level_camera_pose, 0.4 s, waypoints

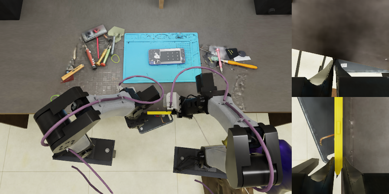R 101 854 178, -75 67 0, 0 0 100, 11. L -41 899 132, -2 100 -2, 94 2 34, 3. Camera 875, 0 96 27, 100 1 0
R525713295425567500500500600011 L490725283498600498594502534003

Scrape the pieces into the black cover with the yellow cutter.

R526714292427569500501500600001 L490724283499600499594501534000
